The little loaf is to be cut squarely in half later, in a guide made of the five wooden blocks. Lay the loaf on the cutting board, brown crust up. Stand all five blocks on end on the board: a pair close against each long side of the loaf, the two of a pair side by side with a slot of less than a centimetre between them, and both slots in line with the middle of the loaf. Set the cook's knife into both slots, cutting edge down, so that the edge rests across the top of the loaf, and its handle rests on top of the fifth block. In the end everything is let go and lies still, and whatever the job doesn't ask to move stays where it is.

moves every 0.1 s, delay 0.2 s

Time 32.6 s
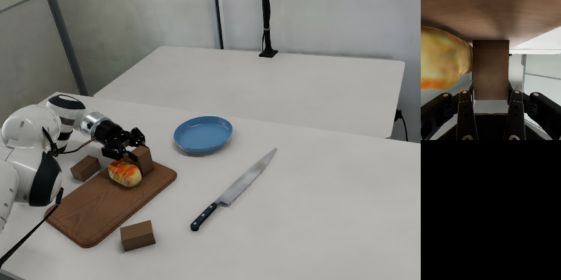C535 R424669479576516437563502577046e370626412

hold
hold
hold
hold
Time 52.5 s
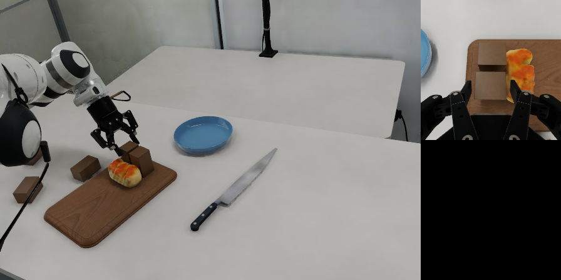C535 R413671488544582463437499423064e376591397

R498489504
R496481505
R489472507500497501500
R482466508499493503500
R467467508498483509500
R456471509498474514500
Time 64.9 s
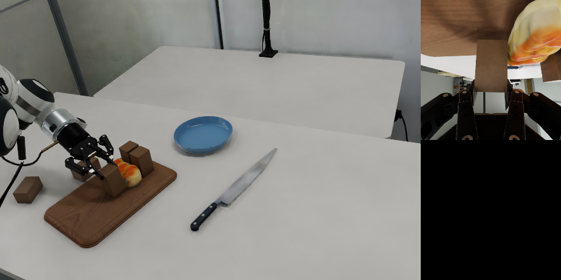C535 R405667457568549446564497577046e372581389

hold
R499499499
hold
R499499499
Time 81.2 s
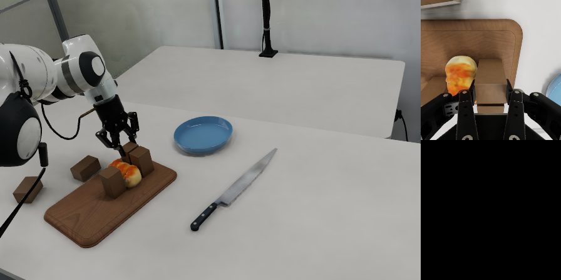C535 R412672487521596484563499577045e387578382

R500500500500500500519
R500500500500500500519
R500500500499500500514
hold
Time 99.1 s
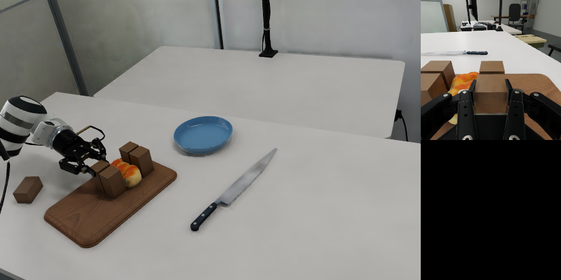C535 R397670466575527440437501422046e347602402

R500500499498500501519
R500500499498500501519
R500500499498500501519
R500498499499500500514
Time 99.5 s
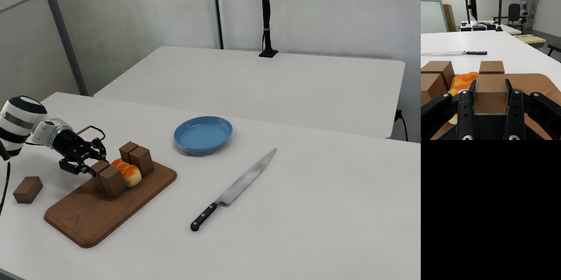C535 R396670466575527439437501422051e346602403

R501495500
R501493501
R497486504
R493480506
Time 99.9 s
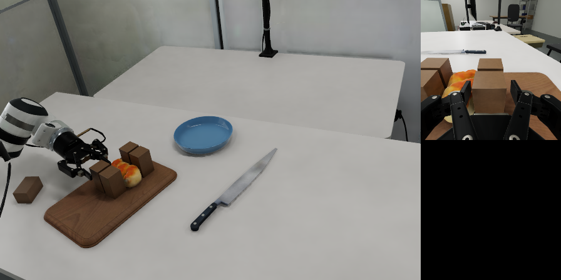C535 R396671466575527439437500423065e346603403

R484470510499498503500
R477462513498497506500
R470464512497492516500
R466468509495488526500
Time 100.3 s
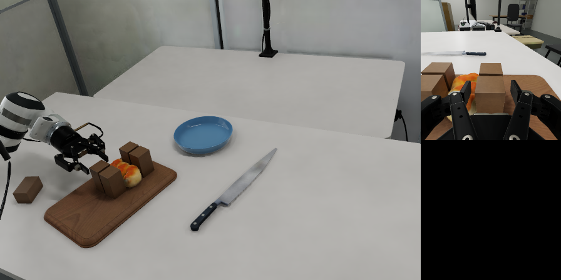C535 R393665468574528439437497422065e346601402

R465478501494484533500
R466485497495481537500
R468493492496477537500
R470497487496475537500
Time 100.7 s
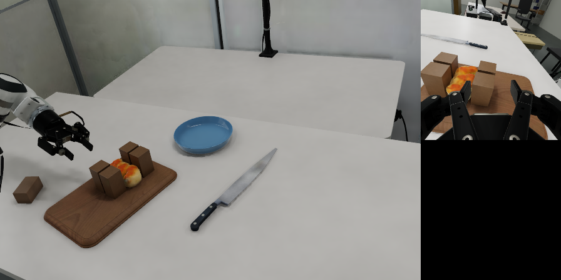C535 R382657472571545446452476416065e346595398

R470501482496473535500
R468502479497471533500
R467503477498469531500
R466504476500467529500
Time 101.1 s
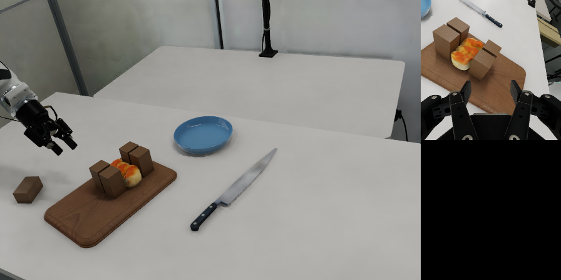C535 R372656473562568460486460410065e350581388

R466504474501466527500
R467505473502465525500
R467505472504464522500
R467506472505463521500
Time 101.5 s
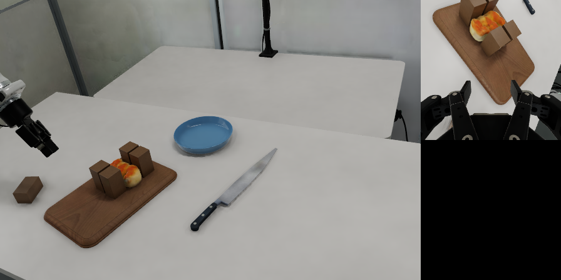C535 R361657472549584478528461412065e354569374

R468506472506463519500
R469507472508463517500
R470507473509462515500
R470509473511462513500
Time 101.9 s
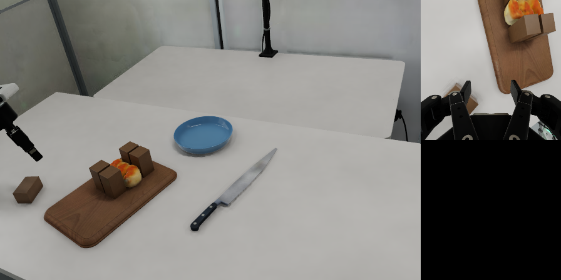C535 R350658470534594499566475429065e357562360

R471511473512462510500
R472512473513463509500
R476516473513466506500
R478518474513468505500
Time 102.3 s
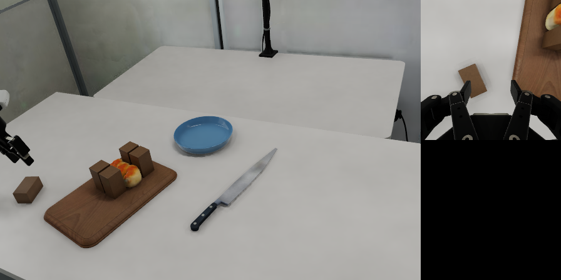C535 R340661468518596520591491458065e359558348

R483524477511476503500
R487529479508482502500
R493530483505489501500
R497530487503494500500
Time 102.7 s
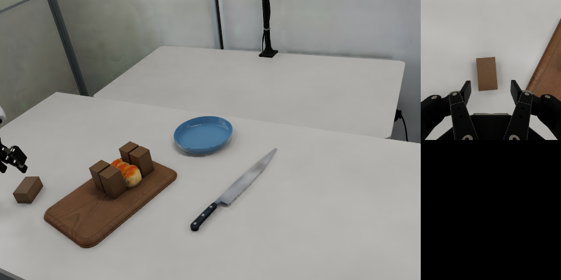C535 R334667466507594534599499484065e360557342

R500524491502497500500
R500520493
R500514493
R499509492
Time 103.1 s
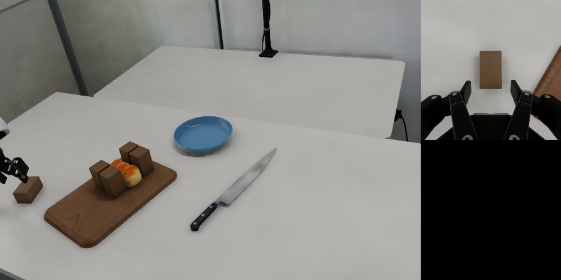C535 R333673465504593535599500488065e360557343

R499506492
R499504491
R499504491
R499504491
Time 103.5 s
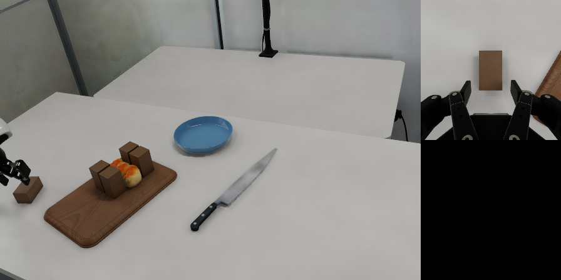C535 R333674465504594535599500488065e359557345

R499504491
R500502493
R500499495
R501497497
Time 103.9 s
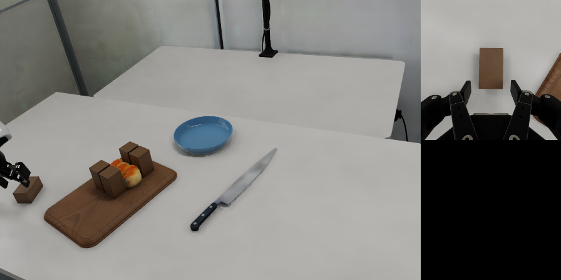C535 R333676464504593536599500490065e359557345

R501496498
R501497499
hold
hold
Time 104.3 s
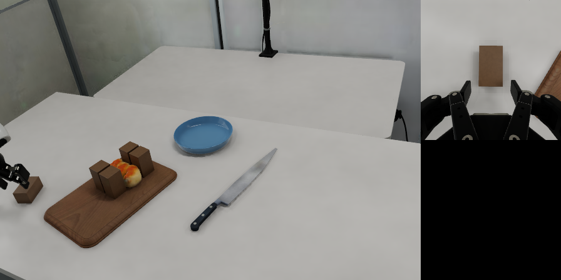C535 R333675463504593537599500489065e359557344

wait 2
R500506501
R500510503
R499518504
R498524506
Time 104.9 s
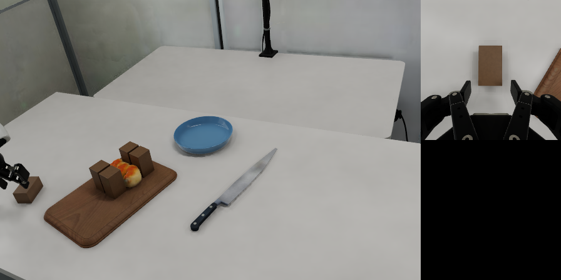C535 R334676462505593537599500489065e360557344

R497529507
R496531508
R496527508
R496523508
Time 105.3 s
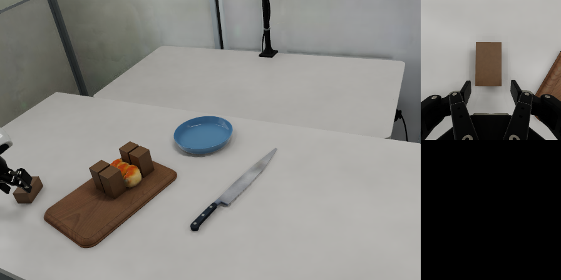C535 R334681463505593537599499489065e359558347

R496517508
R496512508
R497508508
R497505508
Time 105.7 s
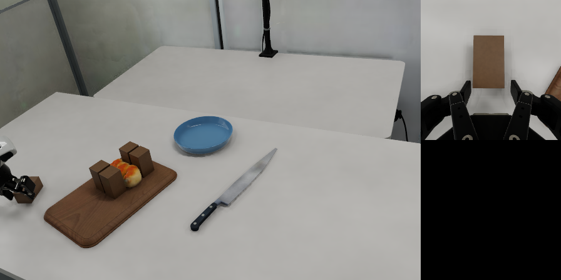C535 R334686462505593536599499489065e359559351

R497504509
R497504508
R497504508
R497504508
R498503507
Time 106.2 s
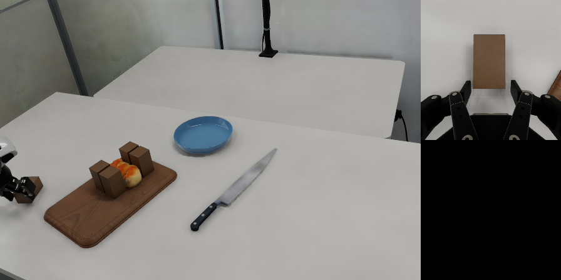C535 R334687463505593537599500489065e359559352

R499502505
R500501503
hold
hold
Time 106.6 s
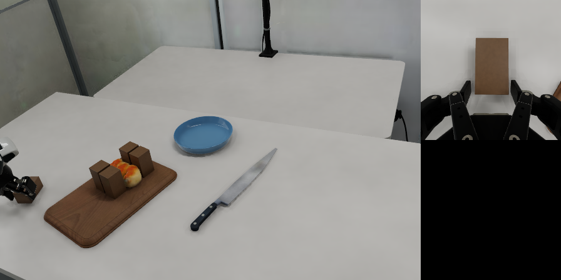C535 R333688465504593536599500489065e359560354

R501499498
R501499498
R501499498
R501499498
R501499498
R501499498
R501499498
R501499498
R501499498
R501499498
R501499498
R501499498
R500499498
R500499498
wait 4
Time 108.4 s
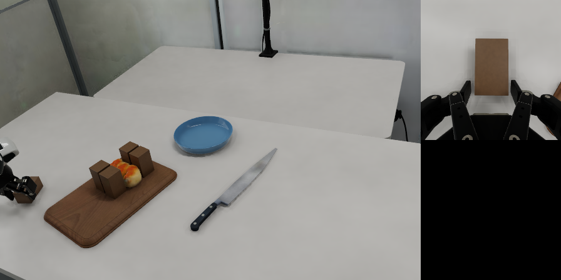C535 R333688465504593536599500489065e359560354

hold
hold
R500500501500500500460
R500500501500500500460
R500500501500500500460
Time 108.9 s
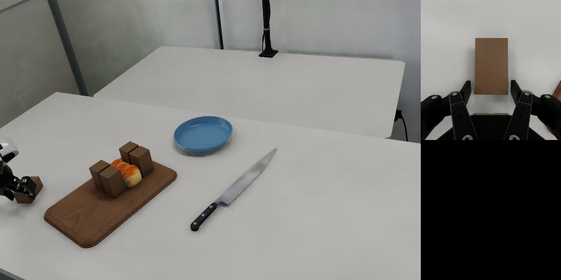C535 R333688464504593537599500489064e359559354

R500500501500500500460
R500501500500500500460
R500501501500500500460
R500501501500500500460
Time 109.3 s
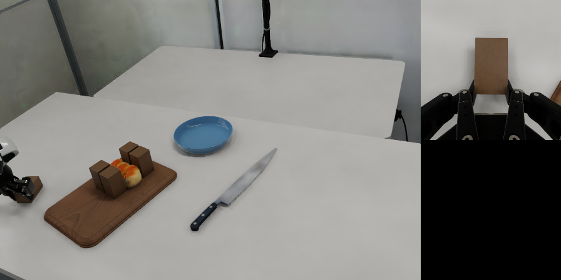C535 R333688464504593537599500489046e359559354

R499500501
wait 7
R499493501
R500486501
R502472499498500499490
R504461497496499499490
R509455491488498498490
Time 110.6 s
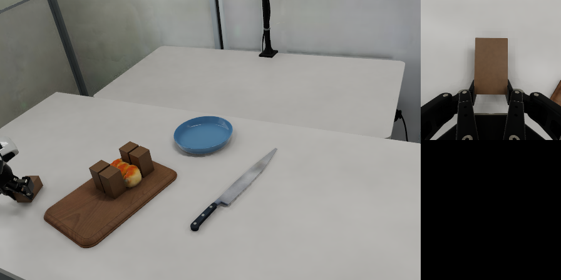C535 R333686465504593537599500488046e359559352

R513454486481496498490
R517460482475495498490
R518467481472494499490
R520475481469494500490
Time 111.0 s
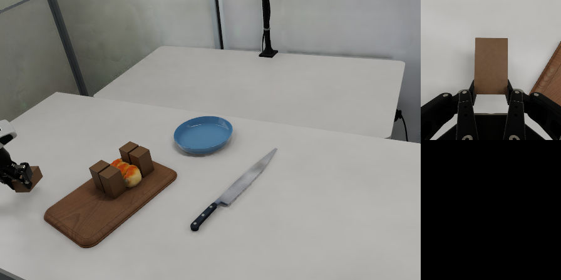C535 R338674463507597524599495488046e359558347

R522480481467494501490
R523484483466494503490
R524488485465494504490
R525490486464495505490
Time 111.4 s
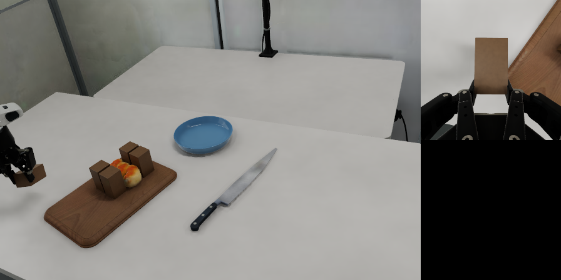C535 R347665455511599495599488493046e360558349

R525491486463495506490
R525491486463495507490
R525490486462495507490
R525490486461496508490
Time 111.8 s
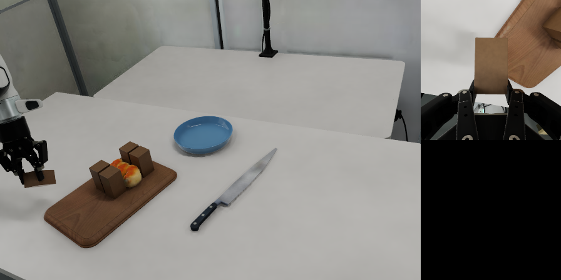C535 R358661448513591462599485499046e361562361

R527490487461496508490
R529492488460497508490
R531493489460497508490
R529499492463497508490
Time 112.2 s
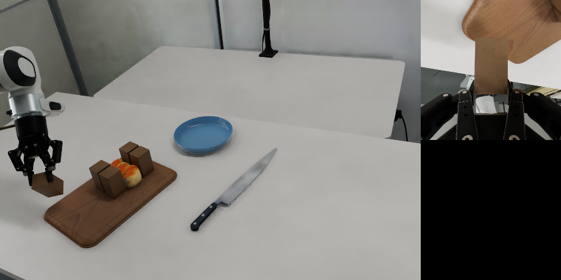C535 R368658440512571431599489505046e362571377

R526504494465498508490
R517513499474498508490
R511520502482499508490
R505523504490499507490
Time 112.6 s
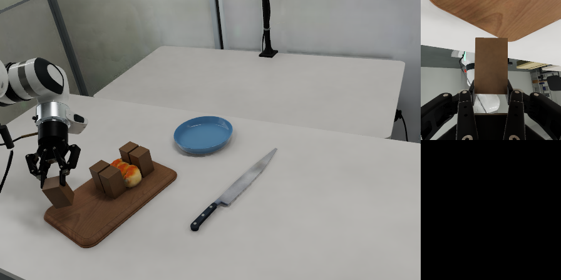C535 R377658435511544411599492509046e365583391

R502522504494499507490
R500516503496499507490
R500512504498499507490
R500508504499499507490
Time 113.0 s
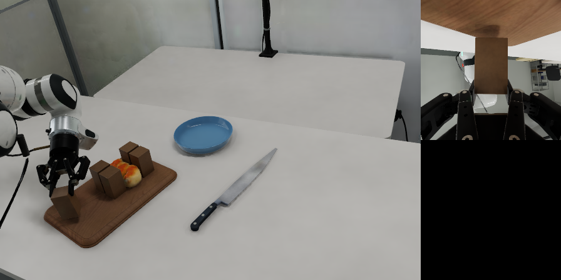C535 R378666435511537408599494509046e365590397

R500505505500499507490
R500504505500499507490
R500504504500499507490
R500504504499499507490
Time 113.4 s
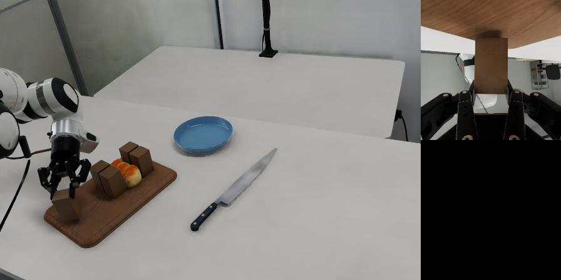C535 R378667435511536407599494509046e365591398

R500504504499499507490
R499504503499499505490
R499503502499500504490
R498502501
R497500501
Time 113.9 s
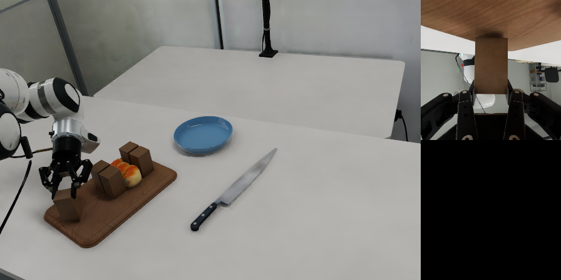C535 R379668436510536407599499511046e366592399

R497498500
R497497499
R497497498
R498497498
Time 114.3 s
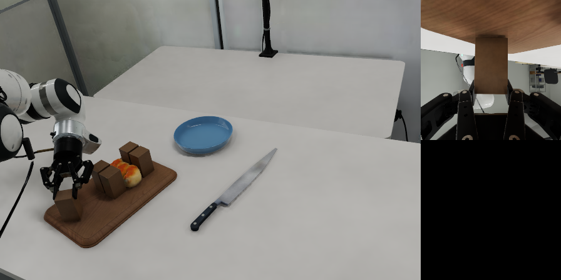C535 R379668436510537407599500511046e366593399

R498498498
R498499498
R498500499
hold
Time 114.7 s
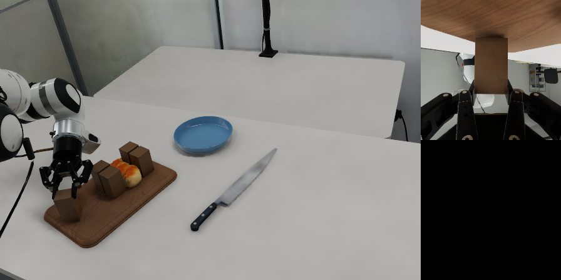C535 R379668436510536407599500511046e366593399

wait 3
R500501499
R499502499
R499503499
R499504499
R500505499
R500505499
R500505499
R500505499
R500505499
R500505499
R500504499
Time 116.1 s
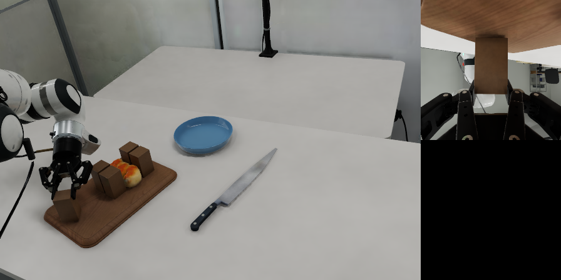C535 R378668436509535407599501510046e366593399

R500503500
R500502500
hold
hold
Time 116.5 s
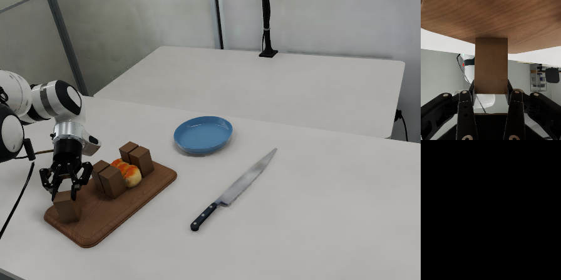C535 R378669436509535407600500510046e366593400

hold
R500500500501500500519
R500501500501500500519
R500501500501500500519
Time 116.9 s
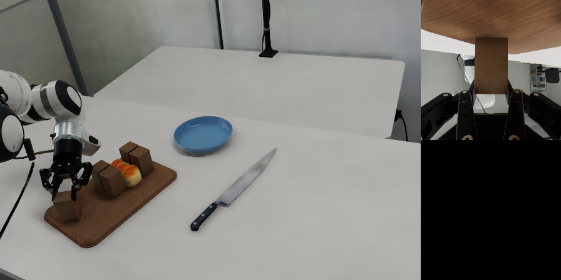C535 R378669436509535407600500510046e366593400

R500500499501500500514
R500498499
R500497498
R500497499
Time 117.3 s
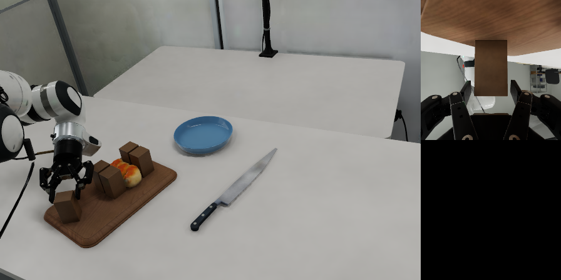C535 R378670436509536407599500510065e366593400

R500497499
hold
hold
hold
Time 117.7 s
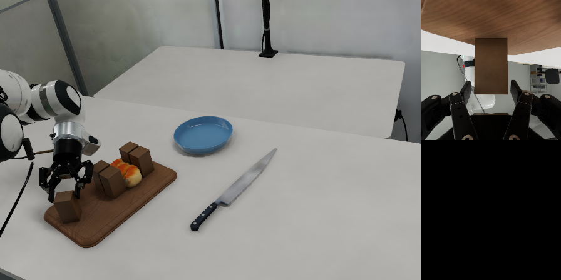C535 R378669436509537407599500510065e366593399

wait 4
R500494504
R500488508
R502475515
R504464521501500499500
R517461522507502496500
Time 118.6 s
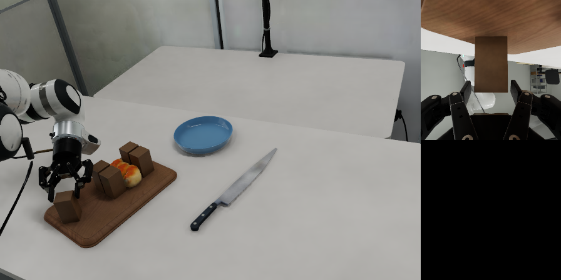C535 R378668436509537408600500510065e366592399

R530463522513503493500
R550472514520506490500
R564480508525507487500
R574488500527509487500
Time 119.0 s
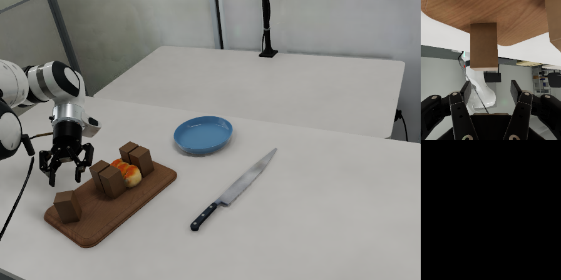C535 R383658442507548412600495505065e368588396

R577493492526509487500
R577497487525510487500
R576500484525510488500
R576502484524510489500
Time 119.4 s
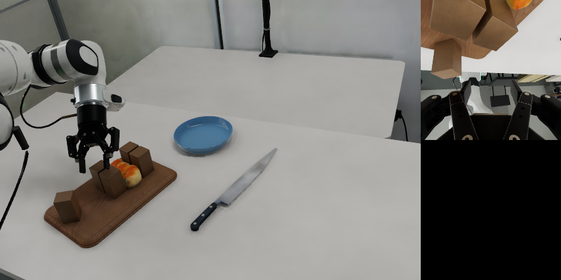C535 R406656445503571430598484489065e374578385

R576503483524511490500
R576504484524511491500
R574505486524512492500
R571507488524513494500
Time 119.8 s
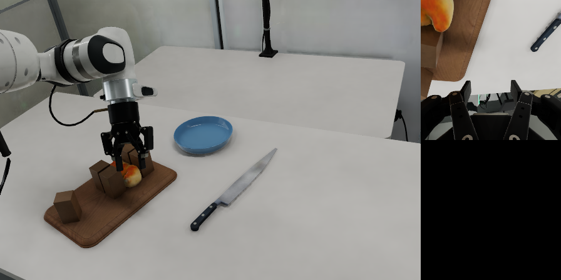C535 R431657442503587451593480470065e378569372

R569508490525514496500
R567513492525515498500
R566517493526515499500
R555525494521511500500
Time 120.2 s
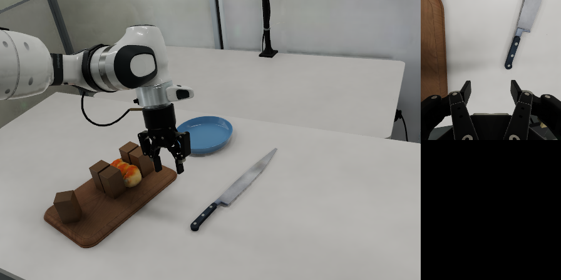C535 R454659440502597477585486449065e382565363

R544531495517507500500
R526537498510502500500
R516541502505498500500
R508540505501495500500
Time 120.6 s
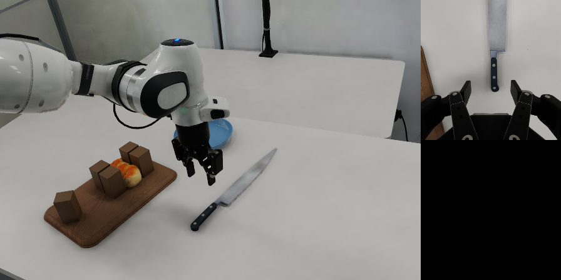C535 R470666437500600499575499434065e386565360

R505538506499494500500
R504529505499494500500
R504521505499493500500
R503513504499493500500
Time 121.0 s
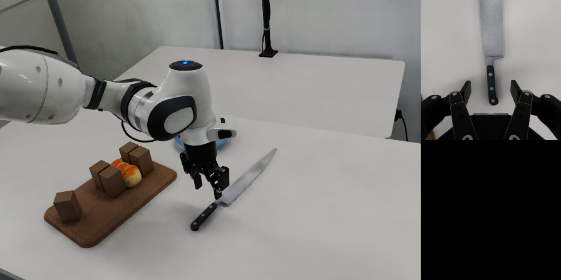C535 R471677437501600501574500432065e388566361

R503507504499493500500
R503505504499493500500
R503504504499493500500
R503504504498493501500
